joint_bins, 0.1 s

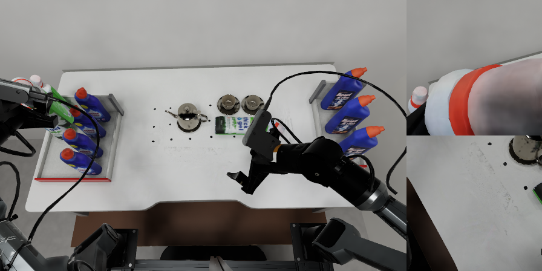R joints 45 66 -57 15 48 -23, 187 -72 280, 31 55 -78, 87 -50 -1, 92. L joints 43 59 -72 -45 60 66, 294 383 431, 88 -1 -47, -15 -95 -27, 65. Camera -11 7 862, 41 2 -91, -2 -100 -3

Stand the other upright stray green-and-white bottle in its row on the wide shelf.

128 128 128 128 128 128 236 134 133 134 129 122 128 63
